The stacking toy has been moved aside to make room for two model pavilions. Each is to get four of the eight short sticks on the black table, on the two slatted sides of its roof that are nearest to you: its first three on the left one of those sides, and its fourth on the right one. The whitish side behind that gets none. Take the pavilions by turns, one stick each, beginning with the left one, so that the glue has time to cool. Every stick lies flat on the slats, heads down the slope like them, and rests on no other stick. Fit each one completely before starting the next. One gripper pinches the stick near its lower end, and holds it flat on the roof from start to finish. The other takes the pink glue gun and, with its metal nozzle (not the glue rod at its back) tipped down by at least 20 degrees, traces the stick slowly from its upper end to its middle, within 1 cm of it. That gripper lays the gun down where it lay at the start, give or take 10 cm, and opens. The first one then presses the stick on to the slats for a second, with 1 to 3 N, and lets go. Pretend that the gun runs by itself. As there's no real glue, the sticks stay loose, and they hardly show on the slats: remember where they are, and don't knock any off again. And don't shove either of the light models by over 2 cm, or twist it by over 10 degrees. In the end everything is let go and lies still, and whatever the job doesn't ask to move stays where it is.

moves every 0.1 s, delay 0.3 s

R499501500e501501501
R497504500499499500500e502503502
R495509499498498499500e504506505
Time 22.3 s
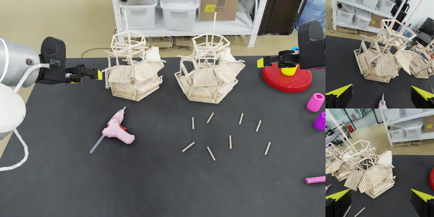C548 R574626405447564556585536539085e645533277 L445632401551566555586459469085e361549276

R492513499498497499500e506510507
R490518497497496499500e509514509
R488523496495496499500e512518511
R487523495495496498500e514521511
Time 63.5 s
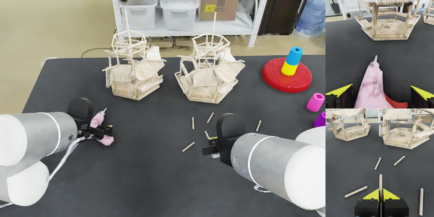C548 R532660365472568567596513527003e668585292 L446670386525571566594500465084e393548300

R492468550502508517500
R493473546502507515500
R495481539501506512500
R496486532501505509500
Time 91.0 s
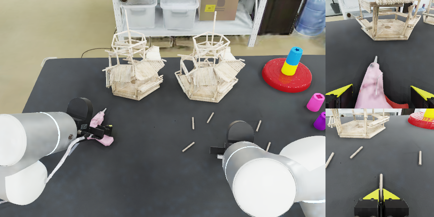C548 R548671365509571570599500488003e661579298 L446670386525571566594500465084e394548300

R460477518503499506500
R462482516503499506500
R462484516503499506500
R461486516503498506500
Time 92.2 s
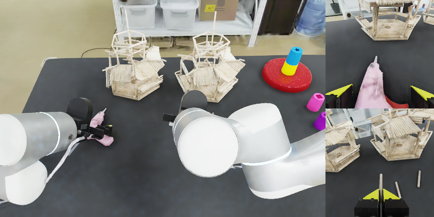C548 R511656382494567574597520489003e640585314 L446670386525571566594500465084e394548300

R462485517503500506500
R462485515503499506500
R462486515502499506500
R463486516502500506500
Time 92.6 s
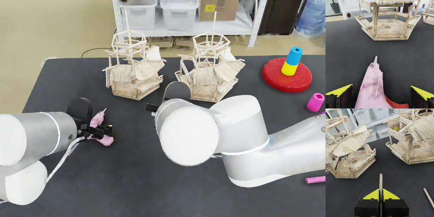C548 R498652388488564576595529490003e631589319 L446670386525571566594500465084e394548300

R463486516503500506500
R462486516503499507500
R463486516502499507500
R464486517502500506500
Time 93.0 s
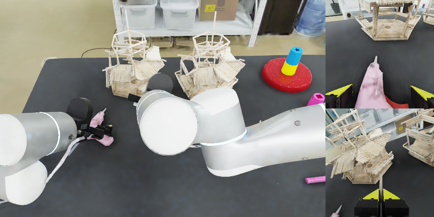C548 R485648394483561577593537491003e622592322 L446670386525571566594500465084e394548300

R464487519503500506500
R466489518503499506500
R472492518502500505500
R484494512501501503500
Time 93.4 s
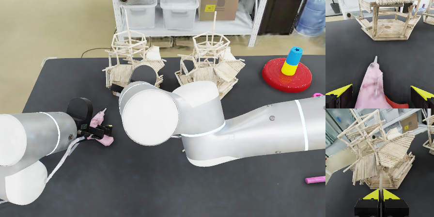C548 R471644400477558578589545493003e612596325 L446670386525571566594500465084e394548300

R490496512501500503500
R492497514501499503500
R496500517501500503500
R498501515
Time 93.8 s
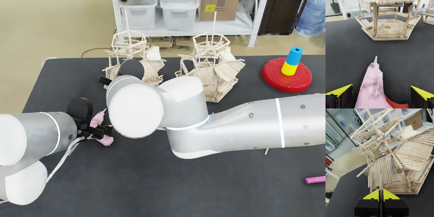C548 R463643405474555579587550495003e604599326 L446670386525571566594500465084e394548300

R498502512501501501500
R499501509
R499501507
R500500507501500501500
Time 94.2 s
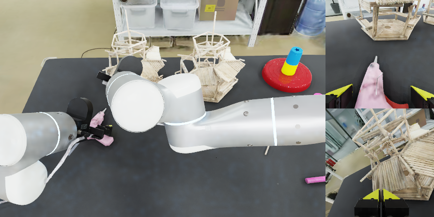C548 R461643410471553580585553495003e602602326 L446670386525571566594500465084e394548300

R501500507
R502501507
R501500505
R500499503
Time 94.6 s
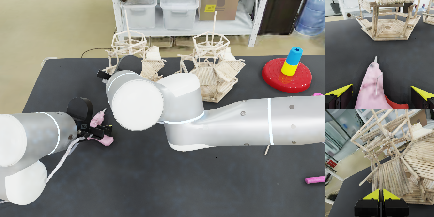C548 R460644413471552580584553496003e601603326 L446670386525571566594500465084e394548300

hold
hold
R500498500
R500498500
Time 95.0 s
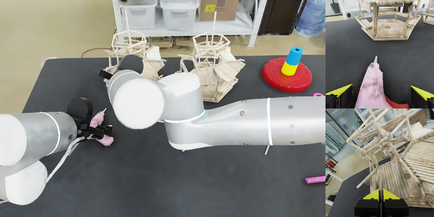C548 R461645414471552580584554495003e601604326 L446670386525571566594500465084e394548300

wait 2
R500501501 L500500500500500500460
R500504501 L500500500500500500460
R501504501 L500500500500500500460
R501505501 L500500500500500500460
R500503501 L500500500500500500460
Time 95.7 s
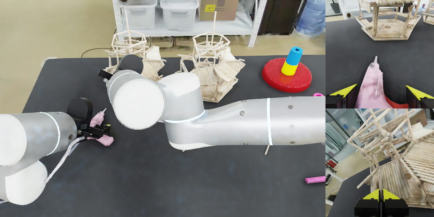C548 R461645414471552580584554496003e601604326 L446670386525571566594500465069e394548300

R500502500 L500500500500500500460
L497492499500502501490
L495485498500504502490
L489471499500505503490
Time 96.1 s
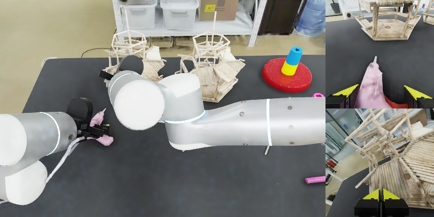C548 R461645415471552580584554496003e601604326 L446670386525571566594500465066e393547299

L487462500500507504490
L488459502501506502490
L488457506501508503490
L490457506500511505490
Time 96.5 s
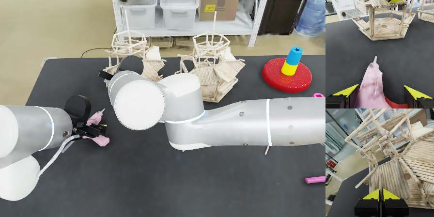C548 R461645415471552580584554496003e601604326 L444666384526574562590504457066e386544293

L492459509501508503490
L496465514501509503490
L498473515499514506490
L499474521499515507490
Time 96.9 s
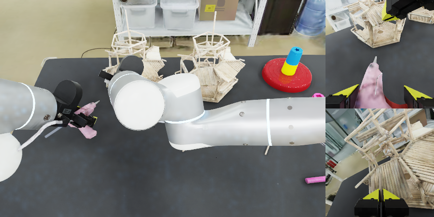C548 R461646415471552581584554496003e601604326 L439653385528578556583510445065e372541279

L498472525500515508490
L499475526500515508490
L498476526500515508490
L498477526499515508490
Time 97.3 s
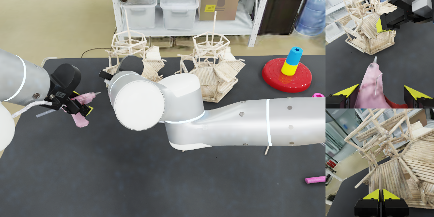C548 R461646415471552581584554496003e601604326 L439646390531583547568515428065e367541273

L499478526499515508490
L500477527500515508490
L501478527500515508490
L501478527499516508490
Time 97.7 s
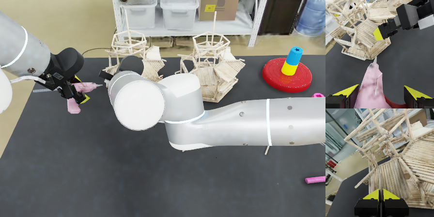C548 R461646415471552581584554496003e601604326 L438640397530588536546519414065e368541275

L501478527499516509490
L503479529500514508490
L505482530500514508490
L505489520501508504490
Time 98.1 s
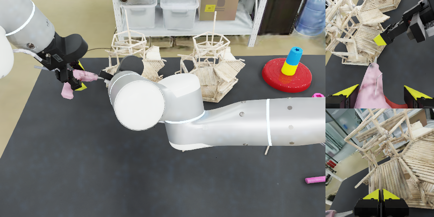C548 R461646415471552581584554496003e601604326 L437635404526593525521520404065e371542280

L507493519501505503490
L507498516500506503490
L508498517500505503490
L507497514500504503490
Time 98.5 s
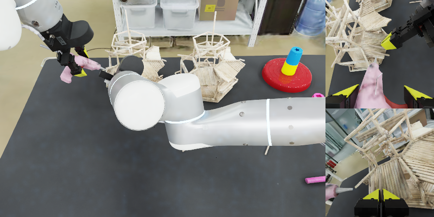C548 R461646415471552581584554496003e601604326 L438630412522595521504520402065e377544287

L505497511500503502490
L505497509
L504498507500502501490
L504499506
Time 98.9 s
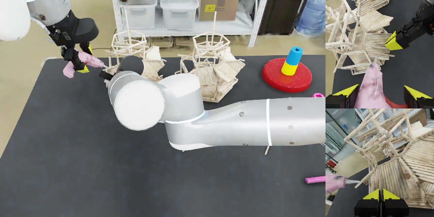C548 R461646415471552581584554496003e601604326 L440630417519597518497519402065e380546292

L505498507501502501490
L504499506
L504499506500502501490
L503499504
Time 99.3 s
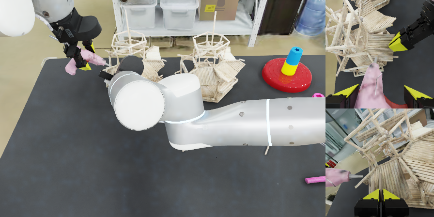C548 R461646415471552581584554496003e601604326 L441630420518597517494519402065e383547294

L503498503
L502497501
L501498501
L501498501
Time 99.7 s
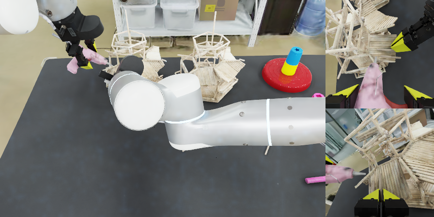C548 R461646415471552581584554496003e601604326 L442631421518597517492518402065e384548296

hold
hold
hold
L502502500
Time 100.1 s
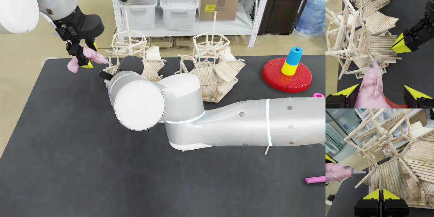C548 R461646415471552581584554496003e601604326 L443630421518597517492519402065e384548296

L504504500
L505506500
L506508499
L506508499
L506508498
L503506499
L501504499
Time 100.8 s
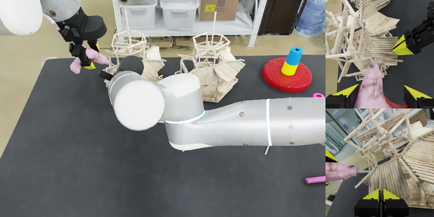C548 R461646415471552581584554496003e601604326 L444632422518597518492519402065e385549297

L499502498
L499502497
L499503496
L498502496
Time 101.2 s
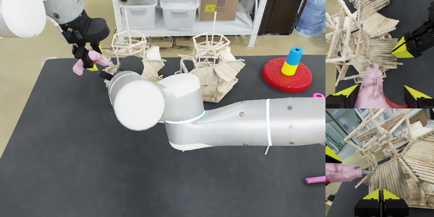C548 R461646415471552581584554496003e601604326 L446633422518597517491519402065e385549297

L497501496
L496501496
L496502496
L497502496
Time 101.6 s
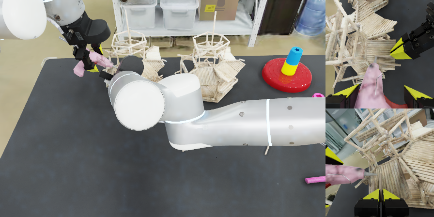C548 R461646415471552581584554496003e601604326 L446633420518597517491519402065e385549297

L497502496
L497502496
L496502497
L496502496
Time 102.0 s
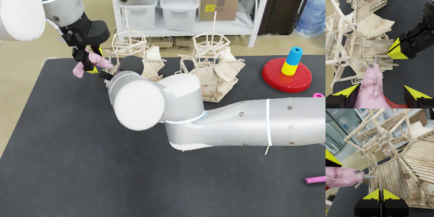C548 R461646415471552581584554496003e601604326 L446634419518597517491519402065e384548296

L496502496
L497502496
L497502496
L497502496
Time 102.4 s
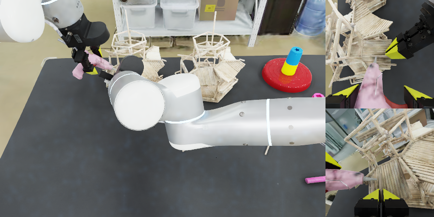C548 R461646415471552581584554496003e601604326 L446634418518597517491519402065e384548295

L496502496
L496502496
L496502496
L497502496
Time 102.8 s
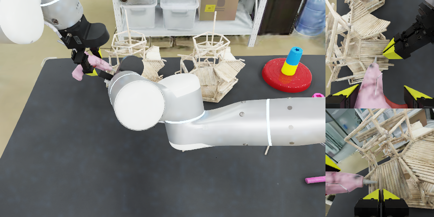C548 R461646415471552581584554496003e601604326 L446634417518597517491519402065e383547294

L497502496
L496502496
L496502497
L497501499
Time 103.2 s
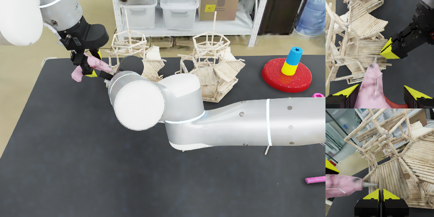C548 R461646415471552581584554496003e601604326 L446634415518597517491519402065e382547294

L494496504
L491490508
L485485501501494497490
L481483492502490494490
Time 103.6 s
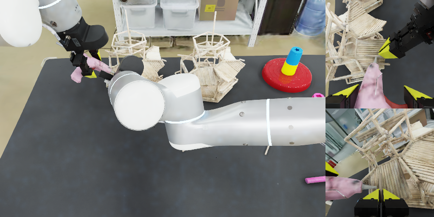C548 R461646415471552581584554496003e601604326 L445634415518597517491519402065e382546293

L482494481502487493490
L486504476502484492490
L494515472501485491490
L498519472501485491490
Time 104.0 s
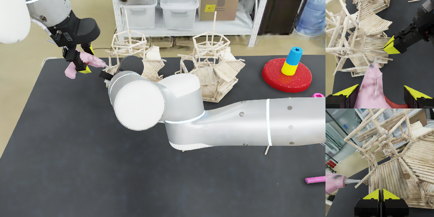C548 R461646415471552581584554496003e601604326 L441629415521595521502521402065e379545289

L498520473501485491490
L499519473501485491490
L499519473500485491490
L499520474500485491490
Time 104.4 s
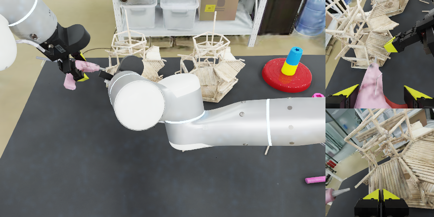C548 R461646415471552581584554496003e601604326 L439632408527591532528524407065e372542280

L499520475501485491490
L499520474501485491490
L499521473501485491490
L499520474501485492490
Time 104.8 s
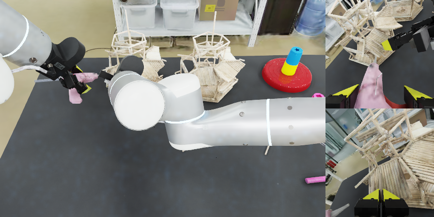C548 R461646415471552581584554496003e601604326 L439637400531586541552521417065e368541275

L499522474500485492490
L500520476501485492490
L503526479501485492490
L506533481500486492490
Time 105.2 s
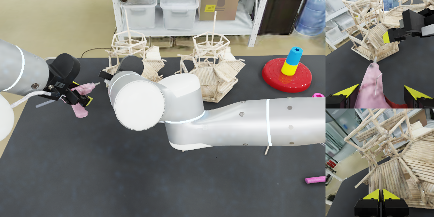C548 R461646415471552581584554496003e601604326 L439642393531580552572516433065e367541273

L509541487500489494490
L510542493500492496490
L509539497499494498490
L505529498499496500490
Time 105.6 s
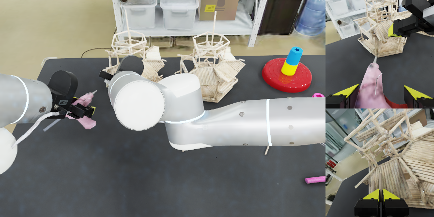C548 R461646415471552581584554496003e601604326 L440649387529573562587506452065e372541278

L504523499499497500490
L503519500500496499490
L504517500500497499490
L504516499499498501490
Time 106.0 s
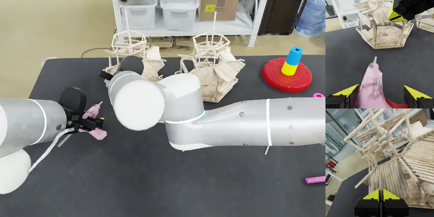C548 R461646415471552581584554496003e601604326 L444660386527571564591502459065e384542290

L502512500
L502509500500499500490
L501507500
L500507501
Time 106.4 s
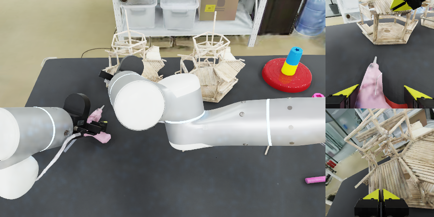C548 R461646415471552581584554496003e601604326 L445666386525571566593501463065e392544296

L499507501
L499507501500499499490
L499506500
L498504500500499500521
